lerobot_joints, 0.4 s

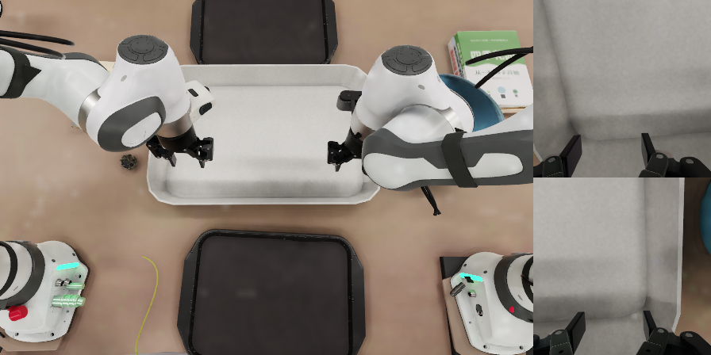R joints 55 2 -5 -147 11 144 43, 257 -194 94, -14 -1 -99, -2 -100 2, 65. L joints -65 3 15 -146 -12 142 -38, 258 196 102, -16 1 -99, -3 -100 -1, 65. Camera 1 3 860, 28 1 -96, 2 -100 0
{"right_j1.pos": 55.0, "right_j2.pos": 2.2, "right_j3.pos": -5.4, "right_j4.pos": -147.4, "right_j5.pos": 10.8, "right_j6.pos": 143.7, "right_j7.pos": 43.3, "right_grip.pos": 74, "left_j1.pos": -65.1, "left_j2.pos": 3.1, "left_j3.pos": 14.9, "left_j4.pos": -146.4, "left_j5.pos": -11.9, "left_j6.pos": 141.9, "left_j7.pos": -37.6, "left_grip.pos": 74}

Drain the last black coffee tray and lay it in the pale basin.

{"right_j1.pos": 57.9, "right_j2.pos": -5.3, "right_j3.pos": -1.1, "right_j4.pos": -155.5, "right_j5.pos": 9.6, "right_j6.pos": 146.4, "right_j7.pos": 51.8, "right_grip.pos": 74, "left_j1.pos": -68.6, "left_j2.pos": -5.3, "left_j3.pos": 10.6, "left_j4.pos": -157.2, "left_j5.pos": -8.0, "left_j6.pos": 148.0, "left_j7.pos": -48.5, "left_grip.pos": 74}
